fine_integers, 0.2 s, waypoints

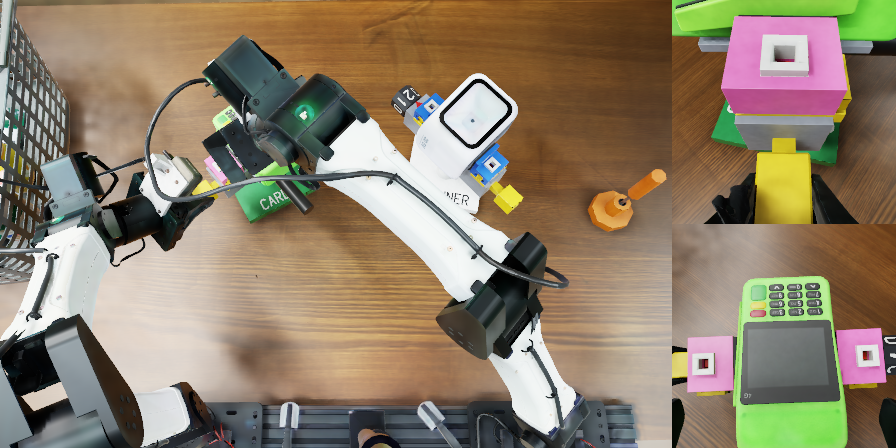R 380 141 219, 41 31 -86, 61 -79 1, 102. L 332 245 107, 52 -60 -61, -76 -65 -1, 24. Camera 30 32 906, 30 1 -95, 0 -100 -1
37953,14103,21892,-27282,-9275,-7540,10161,33201,24542,10733,22952,-10611,11420,2421

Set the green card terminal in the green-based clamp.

37761,13890,22049,-27289,-9278,-7529,10238,32927,25057,10357,23190,-10737,11306,2422
